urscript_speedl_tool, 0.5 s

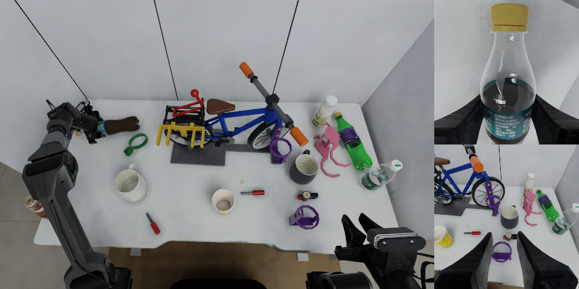R 292 554 119, -7 47 88, 100 1 7, 31. L -470 815 535, 7 93 36, -19 -34 92, 55. Camera 850, -1 87 49, 100 1 0

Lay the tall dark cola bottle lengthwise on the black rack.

speedl(in_tool([0.105, -0.062, 0.046, 0.30, -0.06, -0.11]), a=5) # right
rq_move(147) # right
speedl(in_tool([-0.045, 0.023, -0.107, -0.02, 0.00, 0.03]), a=5) # left
rq_move(143) # left
